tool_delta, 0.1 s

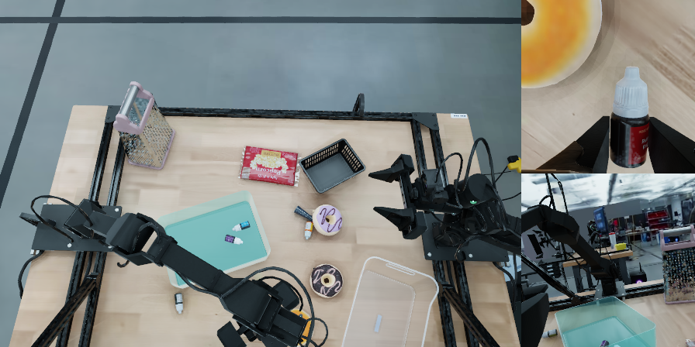R 252 792 318, -98 -18 5, 3 15 99, 80. L 4 980 69, 8 99 -6, -80 3 -60, 19. Camera 1024, 0 91 42, 100 0 0

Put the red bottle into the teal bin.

R500500500 L481496481500498501481
